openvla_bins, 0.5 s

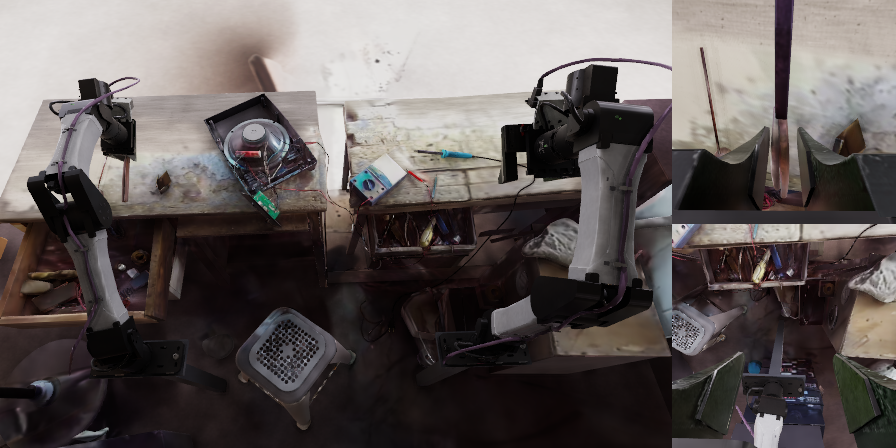R 376 -97 756, -2 1 100, 100 -5 2, 87. L -592 -193 1079, -17 7 98, 99 -1 17, 26. Camera 933, 0 -47 -88

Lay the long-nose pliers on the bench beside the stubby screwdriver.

128 128 128 128 128 128 255 127 136 155 120 130 128 0
